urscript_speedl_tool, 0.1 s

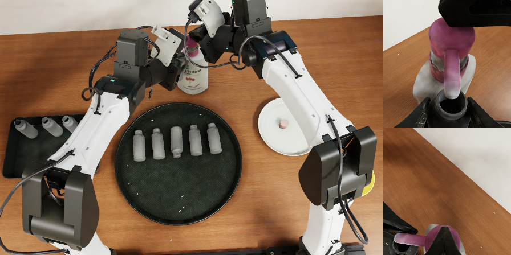R -9 630 492, -71 51 49, 57 0 82, 0. L -44 684 458, 55 55 63, 78 -5 -63, 31. Camera 891, -2 93 37, 100 2 0

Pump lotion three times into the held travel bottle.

speedl(in_tool([0.000, -0.002, -0.011, 0.00, 0.00, 0.00]), a=5) # right
rq_move(254) # right
speedl(in_tool([0.000, 0.000, 0.000, 0.00, 0.00, 0.00]), a=5) # left
rq_move(255) # left
